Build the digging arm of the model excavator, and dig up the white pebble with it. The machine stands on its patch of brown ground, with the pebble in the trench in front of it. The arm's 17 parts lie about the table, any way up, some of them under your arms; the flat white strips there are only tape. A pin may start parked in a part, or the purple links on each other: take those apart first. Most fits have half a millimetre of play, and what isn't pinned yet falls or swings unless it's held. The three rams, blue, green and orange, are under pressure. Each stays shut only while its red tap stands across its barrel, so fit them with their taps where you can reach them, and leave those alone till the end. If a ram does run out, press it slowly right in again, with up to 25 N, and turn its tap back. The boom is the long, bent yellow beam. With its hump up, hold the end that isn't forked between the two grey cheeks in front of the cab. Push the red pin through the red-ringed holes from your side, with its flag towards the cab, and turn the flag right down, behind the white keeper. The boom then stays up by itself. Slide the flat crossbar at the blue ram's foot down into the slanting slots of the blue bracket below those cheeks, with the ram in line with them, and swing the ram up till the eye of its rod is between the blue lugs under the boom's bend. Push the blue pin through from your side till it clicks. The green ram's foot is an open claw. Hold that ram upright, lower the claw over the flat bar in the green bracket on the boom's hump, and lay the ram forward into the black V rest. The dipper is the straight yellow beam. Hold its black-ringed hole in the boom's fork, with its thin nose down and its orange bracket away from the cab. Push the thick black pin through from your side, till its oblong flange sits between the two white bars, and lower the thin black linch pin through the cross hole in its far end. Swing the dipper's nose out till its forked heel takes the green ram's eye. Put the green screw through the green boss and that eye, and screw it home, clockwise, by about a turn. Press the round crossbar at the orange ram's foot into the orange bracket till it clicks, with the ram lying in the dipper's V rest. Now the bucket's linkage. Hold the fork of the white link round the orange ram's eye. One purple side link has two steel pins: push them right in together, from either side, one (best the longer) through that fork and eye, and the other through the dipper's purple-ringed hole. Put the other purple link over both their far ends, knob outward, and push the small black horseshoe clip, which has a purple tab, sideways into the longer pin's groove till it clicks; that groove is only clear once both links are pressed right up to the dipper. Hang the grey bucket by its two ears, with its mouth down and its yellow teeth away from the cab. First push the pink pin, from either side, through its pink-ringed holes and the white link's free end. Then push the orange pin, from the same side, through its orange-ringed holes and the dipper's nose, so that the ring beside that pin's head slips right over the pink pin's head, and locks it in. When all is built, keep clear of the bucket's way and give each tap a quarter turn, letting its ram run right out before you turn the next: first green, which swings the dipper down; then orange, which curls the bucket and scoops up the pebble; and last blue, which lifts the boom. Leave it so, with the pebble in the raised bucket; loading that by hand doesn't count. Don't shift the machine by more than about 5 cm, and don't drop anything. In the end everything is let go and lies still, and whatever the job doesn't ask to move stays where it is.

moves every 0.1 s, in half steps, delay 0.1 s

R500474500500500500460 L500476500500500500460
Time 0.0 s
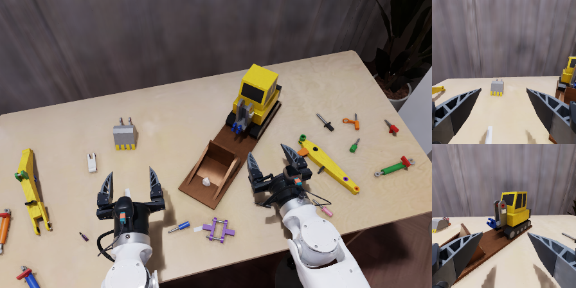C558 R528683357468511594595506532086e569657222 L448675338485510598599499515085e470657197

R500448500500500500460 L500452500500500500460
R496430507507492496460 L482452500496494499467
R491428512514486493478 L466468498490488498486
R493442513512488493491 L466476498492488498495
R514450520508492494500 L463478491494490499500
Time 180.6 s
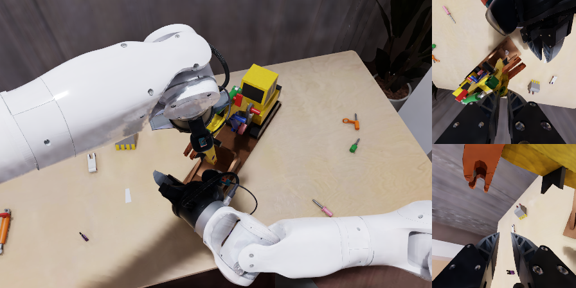C558 R465661328432527568550585516021e587638287 L485637345499593536406512468009e428563270

R488492497502502466500e450488529
R490494498500502465500
R490494500498502465500
R490496500498502465500
R494498501498500465500
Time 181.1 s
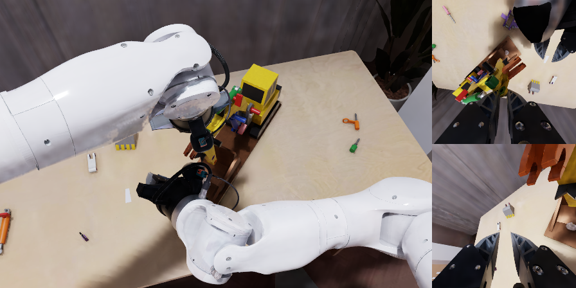C558 R463661327447549569576563513021e574633296 L485637345499593536406512468009e428563270

R496498501499500463500
R499498504497500462500
R497496503496498464500
R503494507497498470500
R505494505496498474500
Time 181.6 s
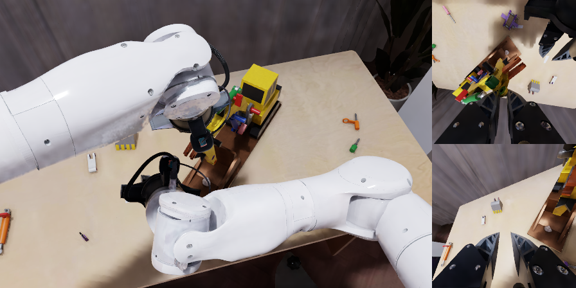C558 R463662326467567566593534512021e560625301 L485637345499593536406512468009e428563270

R510494509497498477500e471390546
R511480521505498481500
R506492510500500490500
R501496506
hold
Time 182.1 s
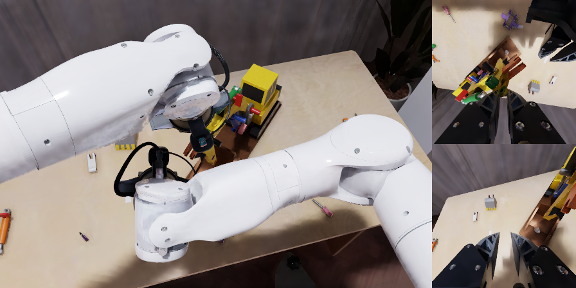C558 R465661327477574564597520512021e554609308 L485637345499593536406512468009e428563270

hold
hold
L500498500502500499514
L500500500502500499508
hold
hold
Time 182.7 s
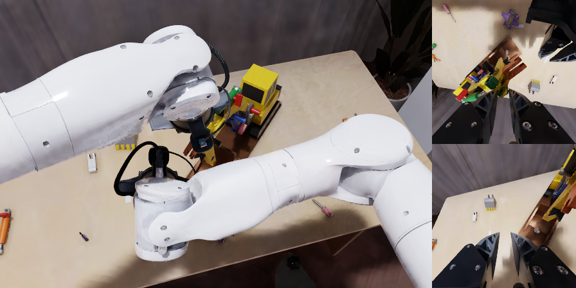C558 R465661327477574564597520512021e554609308 L485637345500593536406512468017e427562270

hold
hold
R484502482499492506512 L500474490
R467504466495486511512 L500450482498500501500
R460508452491484512506 L491436488503498495500
R455508446489482514500e495490503 L481438495510496486500
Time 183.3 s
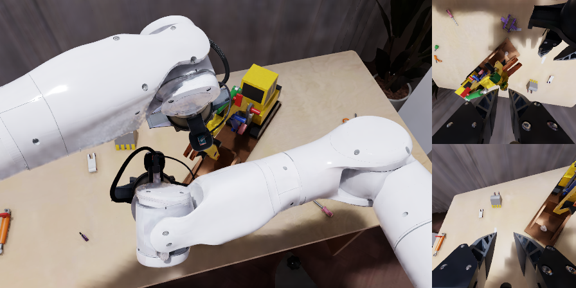C558 R460661323469574560595525518032e554610308 L485631342500593536406512468017e426561267

R465504455491486512500e497480505 L481456495507496487500
R470498460495486511500 L478462497508496485521
R463500446490484514500 L471458499509496478521
R462504442488484516500 L465456502512494476511
R463500440488484516500 L467460500511496478500
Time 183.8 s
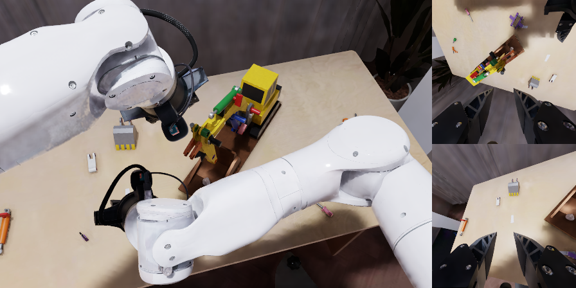C558 R450662310452573548588539529032e553610308 L478620342513589543411529465036e416561257

R466498436488484516500e501514496 L468462497510498476500
R467496439488484516500e501514494 L467464498510496476500
R472494438488486516500 L468468495508496475500
R472492434486486517500 L471470491508500475500
R473490438486488517500 L471472493508500475500
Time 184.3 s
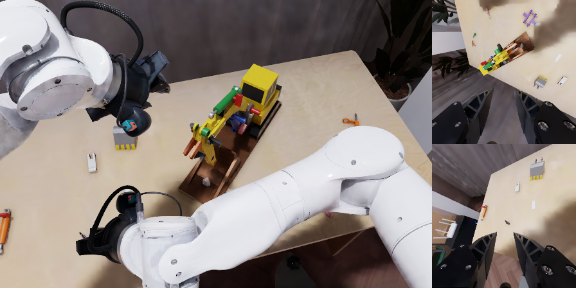C558 R441661294435569532576554536032e553615306 L470611341530580551421551467037e406567244

R477490439486488517500 L471478491506498475500
R478486435483488519500 L472480487504500472500
R483486441486490517500 L474482488504500474500
R485482441484490517500e511540480 L474484488502500474500
R486478437481490520500e514546477 L475486486501502471500
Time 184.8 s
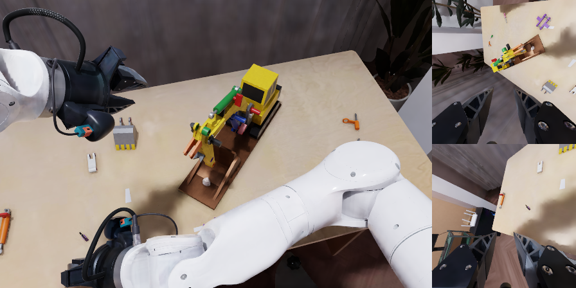C558 R435657277422561516562570536032e555621303 L463606338548569554435570470037e400574232

R490480448484492517500 L476490490502500476500
R494478447483494519500 L477496486500500473500
R495468441478494524500 L480498479498502467500
R500480457484494515500 L480502487497500477500
R506478466484498517500 L483508486495500476500
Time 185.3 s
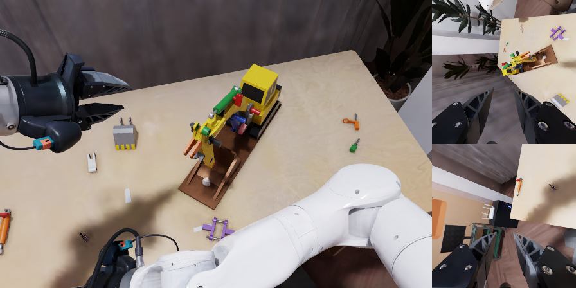C558 R432651263412547501545585527032e559630298 L459604334565554553454584471037e398580223

R512466460478500526500 L487508478492502465500
R532472477474508525500e561550459 L483520477488498464500
R547482503474516523500e578546455 L489524479486498464500
R550502530485518513500 L494524480485498468500
R549518544496518501500 L493524486486498474500
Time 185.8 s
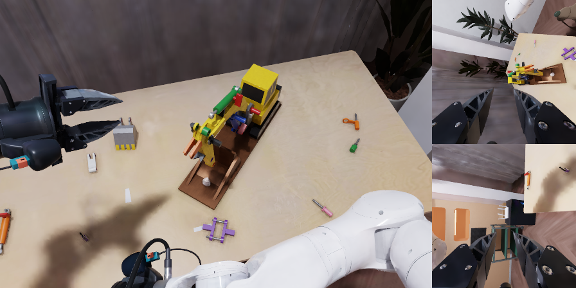C558 R440645260404528500528596507032e573639291 L456608328580535548483591462037e397584218

R544518547498518500500 L497518487489498479500
R540522547500516498500 L498522489489496479500
R541528551503518495500 L503522486487498476500
R540526548506516493500e541500483 L503524486485500478500
R540528547506514491500e539498484 L502522490485498478500
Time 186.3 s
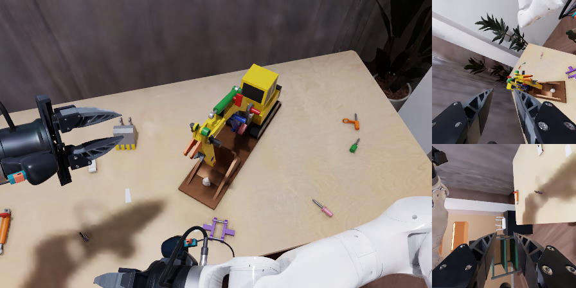C558 R450650271406530515531595505032e585638288 L457612325585524546501588453037e397587216

R541528551506514491500 L504526491485496478500
R540528548506514491500 L506524491486496480500e499516496
R540528548507514489500 L508524492486496480500
R542528549507514489500 L510524492485496478500
R540526548507514489500 L508524492485498478500
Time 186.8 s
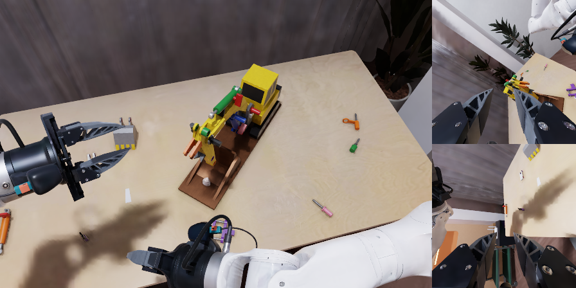C558 R460658284411537528540592506032e594636286 L458618323587514547519579442037e397589216

R542528549507512487500 L512526493487498478500
R544528549507512487500 L513528497487496478500
R544526547507512487500e528494486 L514528495484496480500
R544524547507512487500e526494486 L515528495484496480500
R548526548507514487500 L519528498487496478500
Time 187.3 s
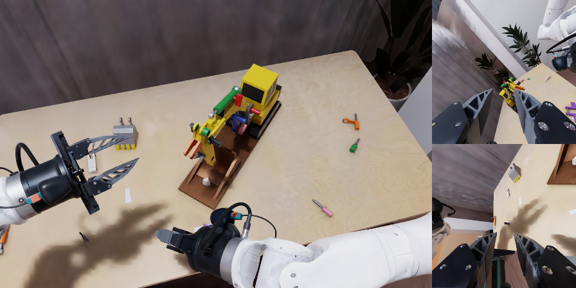C558 R471665296419544540551586507032e601632285 L461624322587503549536566434037e397591218

R546524548507514487500 L519528496487496478500
R547526546507512487500 L519530498487494476500
R548524548507512487500 L522532501489494477500
R549524546507512487500 L523532499489494479500
R551522547507512487500 L522530503489492477500e505532514
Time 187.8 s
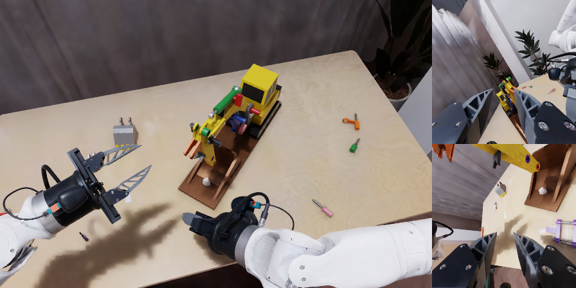C558 R483672308430550551561579506032e606629283 L465632322583491555552549430037e397595222

R554524548506514485500 L525534506489492475500e506538518
R551520545506514485500 L525532508491492477500
R549518544508512485500e515496487 L526532512493492478500
R555520546508512485500e518496486 L528532513493490478500
R556520542505512487500 L528536511492490480500
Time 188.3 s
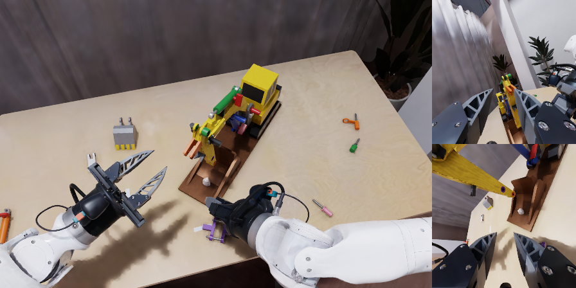C558 R497678321444556562572569503032e610626282 L472640325573477564568529433037e399604228

R556518542505512487500 L530534513495490478500e518554519
R557518544506514485500 L531534518497490479500e523562518
R555516544506514485500 L528530519496490481500
R554514540505512487500 L527528523498490483500
R560514541504512484500 L529526525500488484500
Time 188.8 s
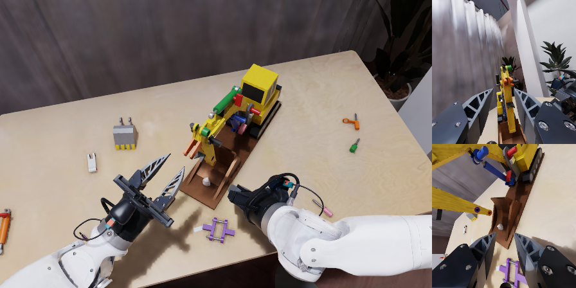C558 R511683330458559569580560497032e613623281 L479648329562467572578514439037e405617233

R558512540504512484500 L529526523498490483500e535562508
R558510540505512487500 L529524525500490484500e538564503
R563512539506514485500e511498488 L526524531500488484500
R561512537504514484500e509500488 L527522527499490485500
R560514533501514486500 L523510526500494492500
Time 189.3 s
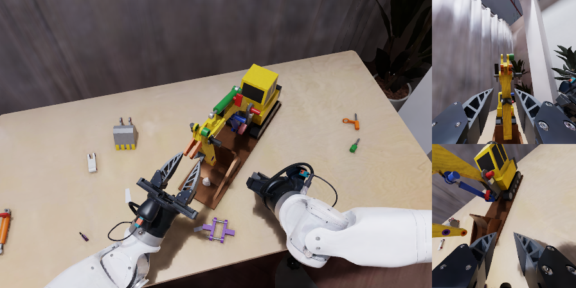C558 R525686339473561574586549490032e616621280 L485654335550461577584503446037e413630237

R565512536502514484500 L520502527501496494500e529536499
R562510533504512484500 L516496528501496496500e529536492
R562506533503512486500 L505500515
R566510532501514486500 L499498506
R564508532502514484500
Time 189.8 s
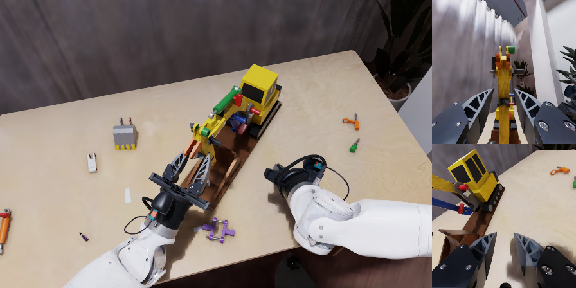C558 R540689347490563577591538481032e617620279 L489655340547459578586500449037e419637237

R565506530502514484500 Le510514486
R567506528500514484500 Le510518482
R565506528499514485500e504504493 L497500503
R565504528501516486500e502506490
R573510521499516485500
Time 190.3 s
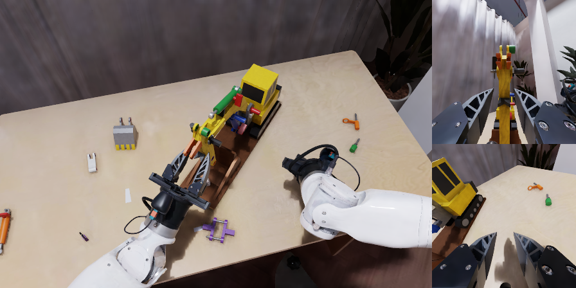C558 R557691354509563577592525469032e618619279 L489655340547459578586500449037e420639235

R565510520497514485500 Le510514486
R570508518497516485500 Le510516482
R569504520497518485500
R566504518497516485500
R556502515499514487500
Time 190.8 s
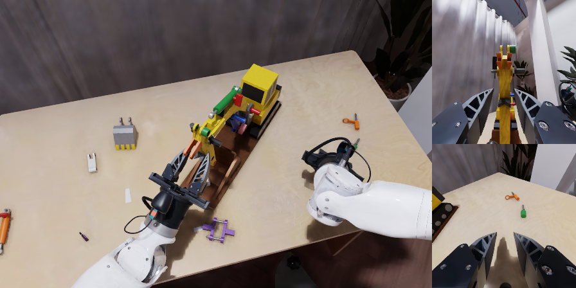C558 R575694359529562573589511456032e618619279 L489655341546459578586500449037e422641233

R547502511498512491500 Le510514486
R537502509497510493500 Le512516482
R533500508497508493500 L496500499
R523500506499506496500
R517502506501504496500
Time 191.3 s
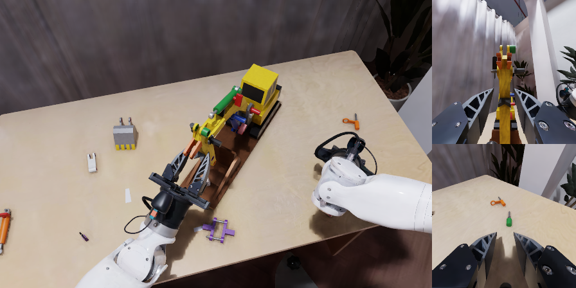C558 R585695361540562568585503448032e617619279 L489655341546459578586500449037e423643230

R513504507500504498500
R513504507499504498500 Le512514484
R513504507 Le514516483
R512504509
R513504507500502498500
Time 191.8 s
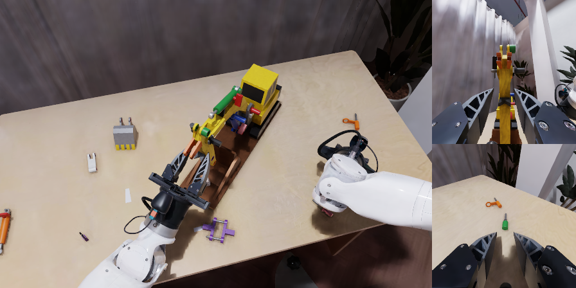C558 R588696363543561567584501446032e617619280 L489655341547459579586500449037e425644228

R509502504
hold
hold
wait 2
R507508512502502500500 L505494512
R513518524501504502500 L513490522496500501500
